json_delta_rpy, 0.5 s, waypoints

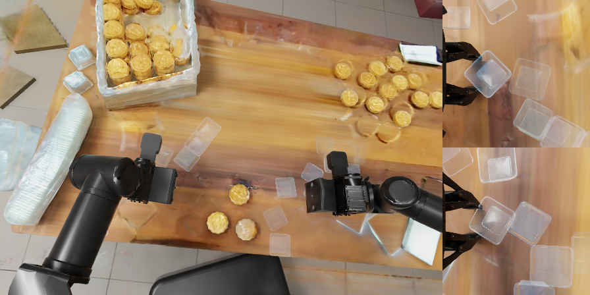R 284 -363 18, 0 0 -100, -41 -91 0, 42. L 515 111 15, 8 -5 -100, -51 -86 1, 50. Camera 347 86 893, 23 -25 -94, -38 -92 15

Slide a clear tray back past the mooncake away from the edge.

{"right": {"position": {"x": 54.0, "y": -25.2, "z": 34.8}, "rotation": {"roll": -0.4, "pitch": -0.2, "yaw": -0.1}}, "left": {"position": {"x": 94.5, "y": -47.5, "z": 5.4}, "rotation": {"roll": -6.5, "pitch": -11.7, "yaw": 3.7}, "grip": 0.49}}
